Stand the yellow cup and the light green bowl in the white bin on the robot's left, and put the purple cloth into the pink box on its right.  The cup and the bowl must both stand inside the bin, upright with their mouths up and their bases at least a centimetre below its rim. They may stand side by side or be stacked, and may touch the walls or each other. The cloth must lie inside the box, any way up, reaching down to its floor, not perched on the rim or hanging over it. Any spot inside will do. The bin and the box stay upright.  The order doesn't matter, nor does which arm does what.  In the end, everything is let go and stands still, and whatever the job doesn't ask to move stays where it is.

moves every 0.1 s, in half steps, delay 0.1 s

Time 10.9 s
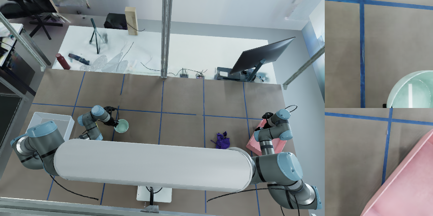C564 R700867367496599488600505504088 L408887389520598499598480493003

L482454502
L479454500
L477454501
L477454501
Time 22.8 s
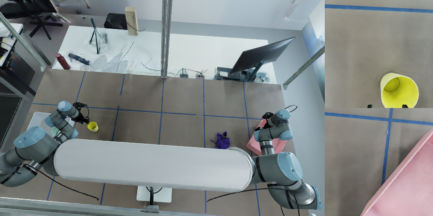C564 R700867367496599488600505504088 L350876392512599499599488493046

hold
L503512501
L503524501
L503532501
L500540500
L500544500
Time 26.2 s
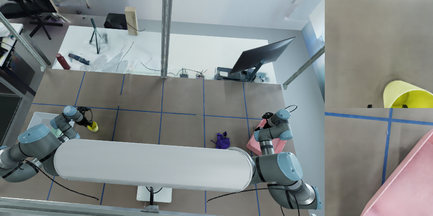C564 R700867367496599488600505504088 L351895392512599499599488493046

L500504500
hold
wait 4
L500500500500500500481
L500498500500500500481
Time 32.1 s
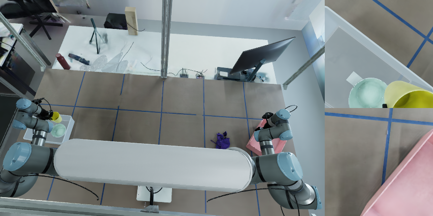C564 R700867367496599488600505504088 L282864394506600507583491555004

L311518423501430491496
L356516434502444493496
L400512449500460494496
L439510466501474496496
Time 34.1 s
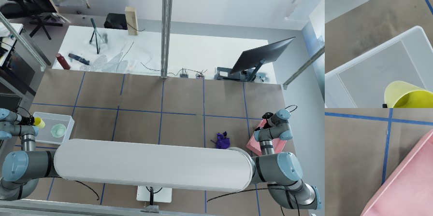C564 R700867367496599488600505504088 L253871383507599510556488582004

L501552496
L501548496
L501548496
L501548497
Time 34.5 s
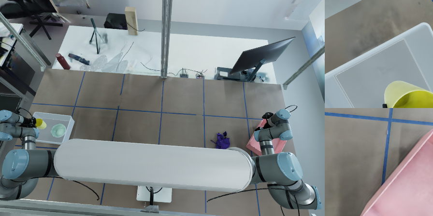C564 R700867367496599488600505504088 L253877383507599510556488582004

L501548497
L501548497
L502548499
L502544499
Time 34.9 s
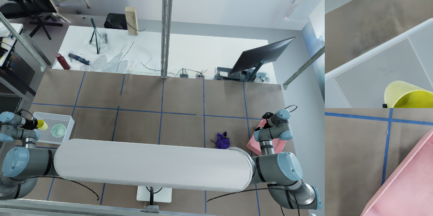C564 R700867367496599488600505504088 L253882382507599510556488582004

L502544499
L502544499
L500546500
L500544500
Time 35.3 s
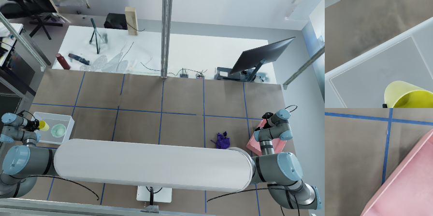C564 R700867367496599488600505504088 L253888382507599510556488582004

L500540500
L500534500
L500524500
L500514500
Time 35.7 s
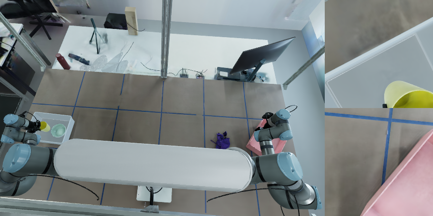C564 R700867367496599488600505504088 L253892382507599510556488582004

L502508499501500502518
L502504499501500502518
L502500499501500502540
L499500498500500500540
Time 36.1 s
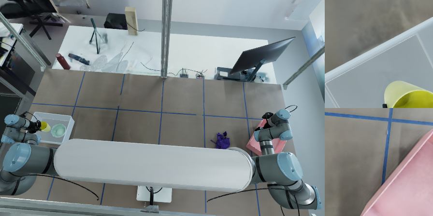C564 R700867367496599488600505504088 L253894383507599510556488582009

L499488496500500500532
L498476494500500500523
L498472494500500500511
L498466494500500500509
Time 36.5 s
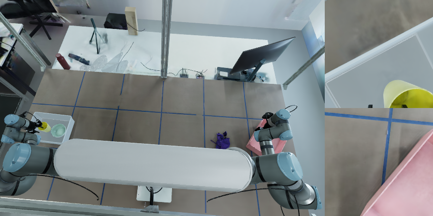C564 R700867367496599488600505504088 L253893383507599510556488582045

L498462494500500500508
L498456494500500500508
L498454494500500500508
L498460494
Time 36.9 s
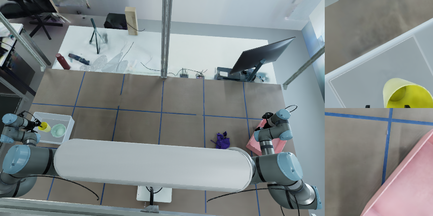C564 R700867367496599488600505504088 L253888382507599510556488582053

L499458496500500500534
L501458496500500500534
L501454496500500500534
L501452496500500500534
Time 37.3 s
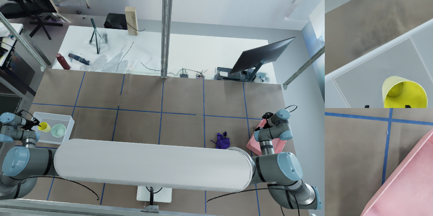C564 R700867367496599488600505504088 L252883382507599510556488582060

L501460496500500500522
L501470497500500500507
L501482497
L499490498
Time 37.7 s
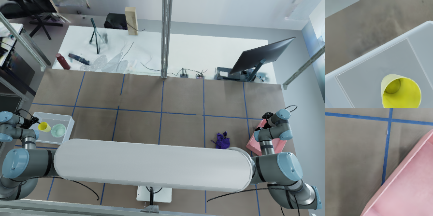C564 R700867367496599488600505504088 L252878382507599510556488582087

L499496498
hold
hold
hold
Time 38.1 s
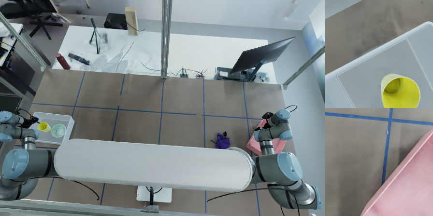C564 R700867367496599488600505504088 L252877382507599510556488582087

R497502499
R489506499499502498500
R477514499498504494500
R461524497498506492500
R446532494498510488500
R428540491500512485500
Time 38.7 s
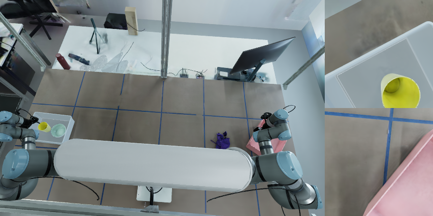C564 R698869367497599487600503502088 L252877382507599510556488582087

R412546487502514485500
R399550485503516484500
R385554481506518486500
R374554478509518487500
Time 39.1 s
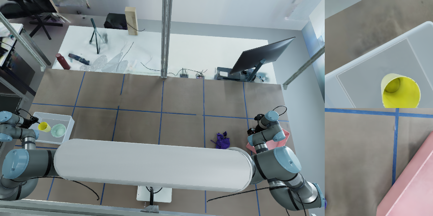C564 R688874365503599487600496496088 L252877381507599510556488582087

R364552473509520489500
R356548467512522492500
R352544462513522496500
R351540458515524500500
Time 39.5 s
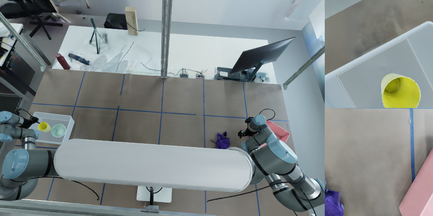C564 R672881362507599490599492488088 L252877381507599510556488582087

R352534456514524504500
R356526453513524507500
R364520452511522509500
R377514454511520509500
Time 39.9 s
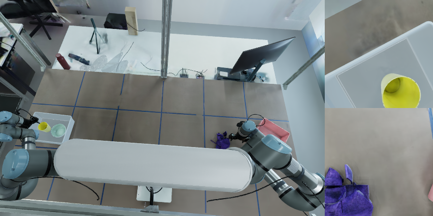C564 R655885357506600495597493478088 L252877381507599510556488582087

R393508458509518510500
R413506464507514510500
R437502473504512507500
R459500483504508505500
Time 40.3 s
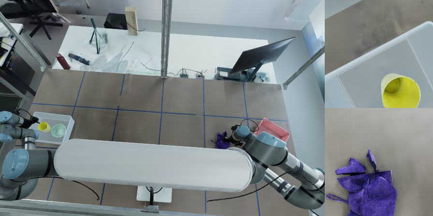C564 R641887352502600499595498470088 L252877381507599510556488582087

R478500490
R488500495
R495500497
hold
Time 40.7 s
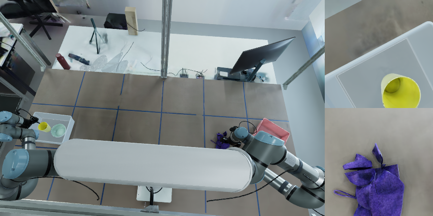C564 R638887351500600500595500468088 L252877381507599510556488582087

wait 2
R497508505500504500500
R498518513500506500500
R496528520500510500500
R495528518500510500500
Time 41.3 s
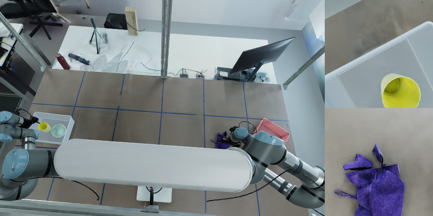C564 R637887351500600500594500466088 L252877381507599510556488582087

R495532518500510500500
R497536518498510501500
R497540518500510500500
R496544520500510500500
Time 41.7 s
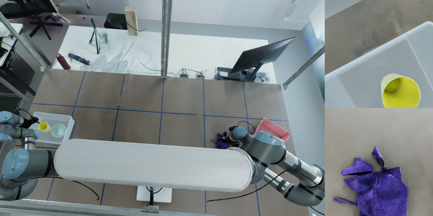C564 R637891353500600500593500462088 L252877381507599510556488582087

R495544518500510500500
R495542518500510500500
R497532516500508500500
R497530511
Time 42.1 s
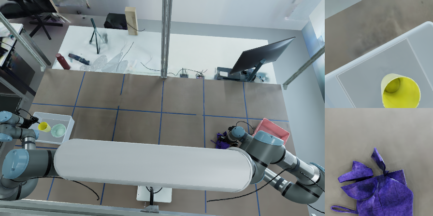C564 R636896355500600500591500459088 L252877381507599510556488582087

R498530507
R499530504
R499528504
R499528503
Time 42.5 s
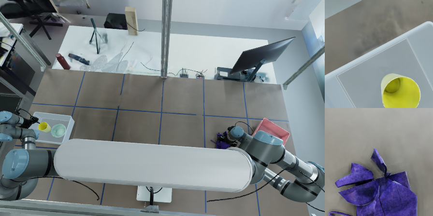C564 R636899356500600500590500457088 L252877381507599510556488582087

R499526503
R499524503
R499522503
R499520503
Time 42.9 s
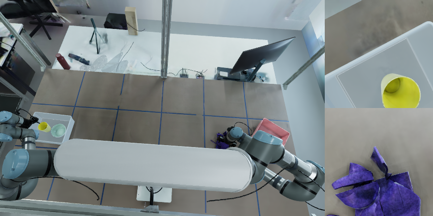C564 R636902356500600500590500457088 L252877381507599510556488582087

R501516502
R501514502
R501514502
R499512503
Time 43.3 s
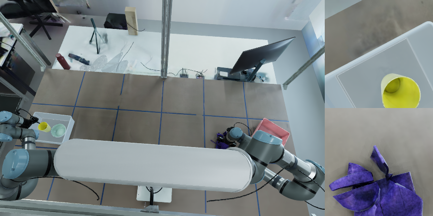C564 R636904356500600500590500457088 L252877382507599510556488582087

R499512503
R499512503
R499510503
R498510501
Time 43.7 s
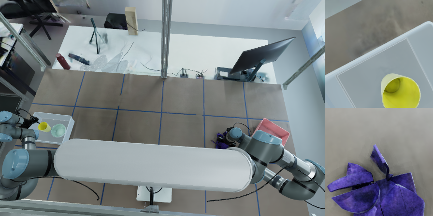C564 R636906357500600500590500457088 L252877382507599510556488582087

R498510501
R500510500
R500510500
R501510502
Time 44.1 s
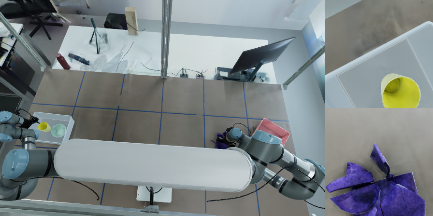C564 R636907357500600500590500457088 L252877382507599510556488582087

R499510503
R499510503
R499510503
R499508503
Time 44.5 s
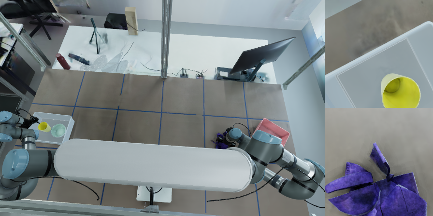C564 R636908357500600500590500457088 L252877382507599510556488582087

R498506501
R500504500
R500502500
hold
